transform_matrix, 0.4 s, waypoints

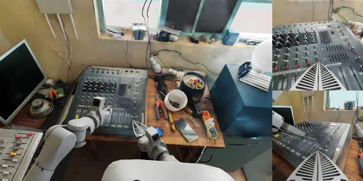R 455 42 120, 80 51 -31, 54 -84 0, 0. L 535 184 131, 77 -17 -62, -21 -98 1, 0. Camera 1 36 888, 66 1 -75, 5 -100 3
right matrix: 0.261 0.538 0.802 0.455 0.166 -0.843 0.511 0.042 0.951 0.000 -0.309 0.120; gripper: 0.000
left matrix: 0.603 -0.208 0.770 0.535 -0.122 -0.978 -0.168 0.184 0.788 0.007 -0.616 0.131; gripper: 0.000

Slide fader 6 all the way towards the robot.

right matrix: 0.261 0.538 0.801 0.455 0.164 -0.843 0.513 0.043 0.951 -0.003 -0.308 0.115
left matrix: 0.601 -0.206 0.772 0.508 -0.126 -0.978 -0.163 0.187 0.789 0.000 -0.614 0.125
